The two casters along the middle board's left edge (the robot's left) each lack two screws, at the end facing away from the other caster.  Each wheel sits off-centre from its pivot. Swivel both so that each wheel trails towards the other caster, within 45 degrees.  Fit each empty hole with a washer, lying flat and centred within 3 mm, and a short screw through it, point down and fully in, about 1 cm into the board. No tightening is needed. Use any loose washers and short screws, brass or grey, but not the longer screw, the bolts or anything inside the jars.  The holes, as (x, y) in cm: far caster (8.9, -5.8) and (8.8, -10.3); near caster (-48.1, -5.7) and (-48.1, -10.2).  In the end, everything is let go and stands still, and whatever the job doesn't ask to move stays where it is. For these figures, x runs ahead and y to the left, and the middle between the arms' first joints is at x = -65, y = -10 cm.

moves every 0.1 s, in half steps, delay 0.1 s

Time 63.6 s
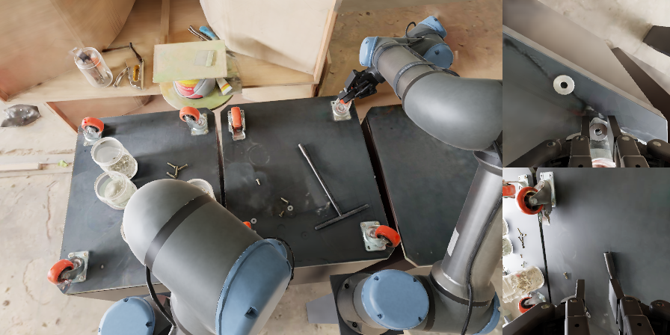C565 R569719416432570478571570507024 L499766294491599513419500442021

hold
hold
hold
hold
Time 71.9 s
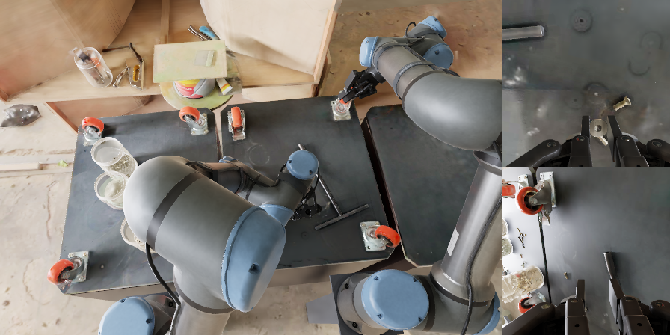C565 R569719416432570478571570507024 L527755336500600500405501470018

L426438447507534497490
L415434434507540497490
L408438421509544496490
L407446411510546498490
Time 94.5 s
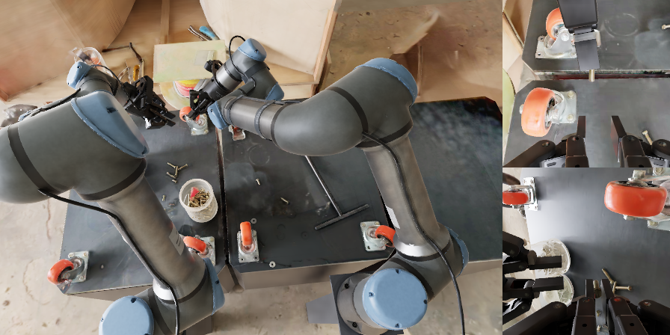C565 R444727405432570477570571507009 L430729402561579506510500400024

R505496502
R505496502
R505496502
R505496502
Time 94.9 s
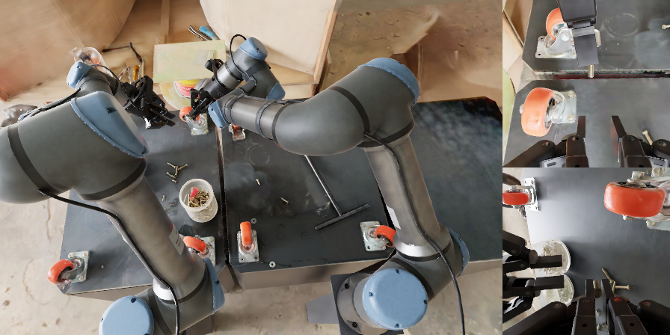C565 R444726406432570477570571507009 L430729402561579506510500400024

R505496502
R505496502
R505496502
R504496500
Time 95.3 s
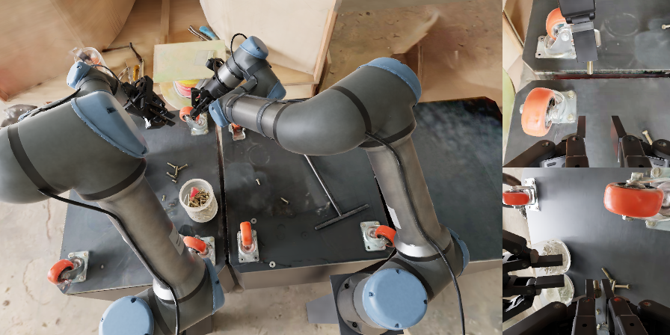C565 R445725406432570477570571507009 L430729402561579506510500400024

hold
hold
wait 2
R503508507503498497492
R505530526508496488492
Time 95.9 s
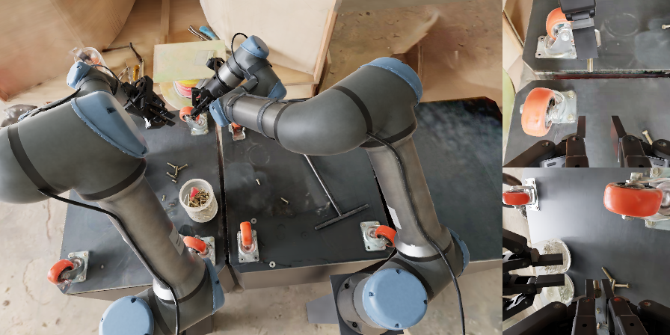C565 R446725406432570477571571507009 L430729402561579506510500400024

R514560553514492475492
R522592571520486462492
R537606580522478451492
R555608582524470444492
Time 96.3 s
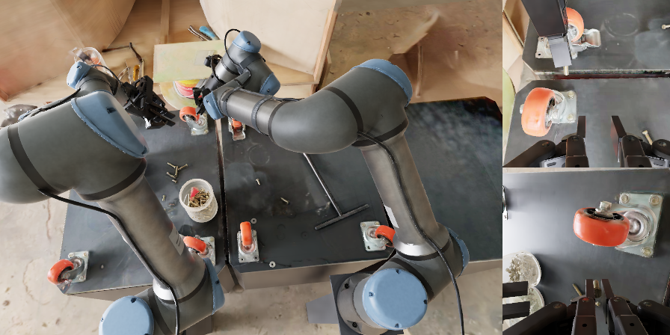C565 R449736416446582481580557518009 L430729402561579506510500400024

R571600580521464443492
R579586573517460442492
R582566563512460446492
R575548551509462452492
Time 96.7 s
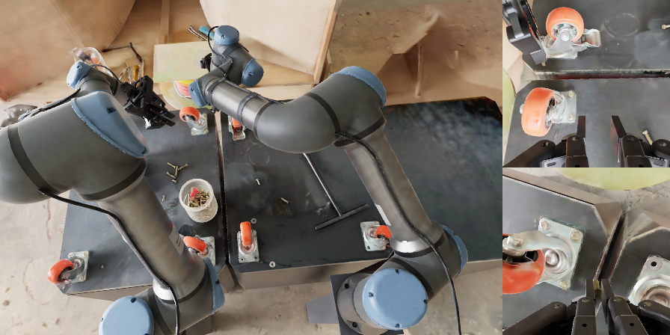C565 R462752430483597485588522543009 L430729402561579506510500400024

R563532536506468464492
R538520522502480476492
R516510509500492489492
R503506501
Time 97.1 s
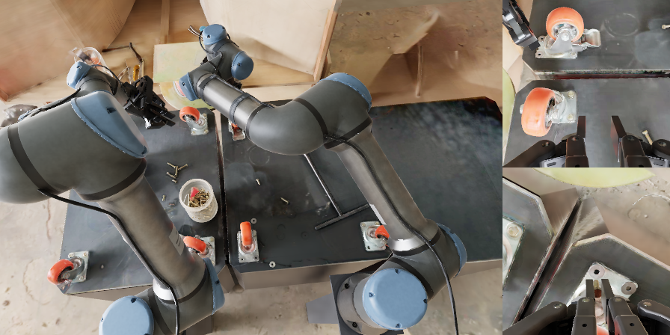C565 R472757437507599487581502558009 L430729402561579506510500400024

R499506498
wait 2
L499502498498498501500
L498510490494496502500
L496522478489490506500
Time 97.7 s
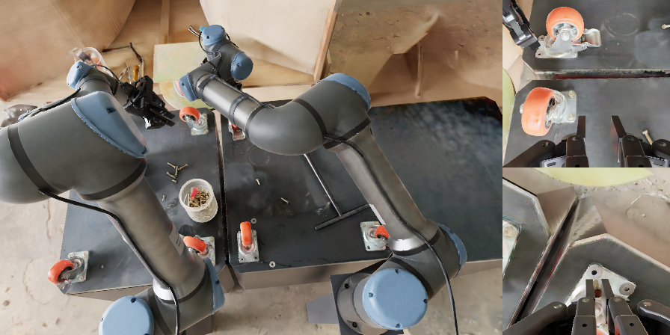C565 R472758437508599487581501558009 L429729402561579506510500401024

L495534465485482510500
L492542456480476514500
L490550446476470516500
L489554438475466518500
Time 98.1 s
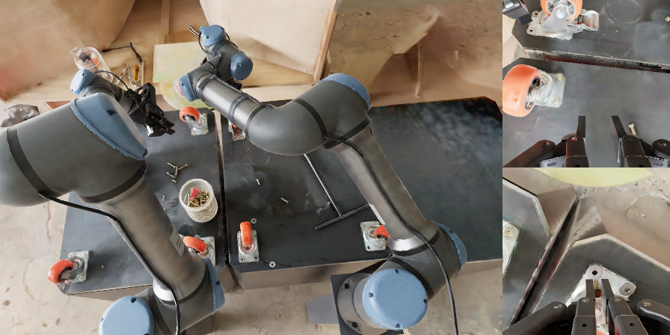C565 R472758437508599487581501558009 L428735396555583505522491403024

L488558430474460521500
L486556424472456523500
L487556420473452525500
L485552416475450524500
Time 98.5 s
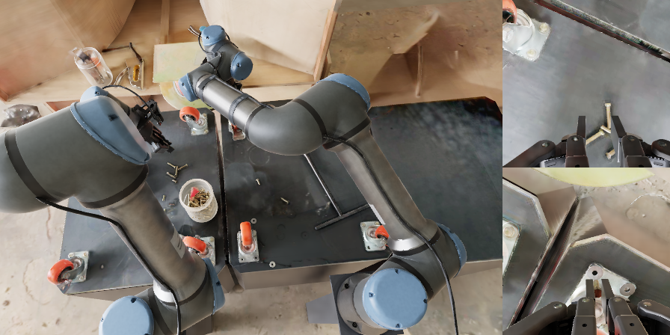C565 R472758437508599487581501558009 L425745383542591503548480415024

L485550414478446526500
L484544412480446527500
L484538412483444528500
L485530416486446525500
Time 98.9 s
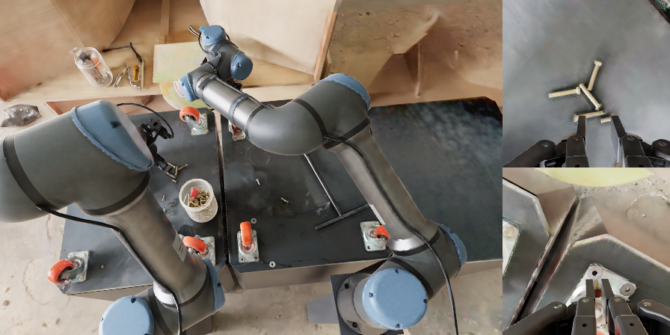C565 R472758437508599487581501558009 L422755366523597501580482443024

L487524420490448523500
L486518424491452522500
L486514430495456521500
L490510440496462519500
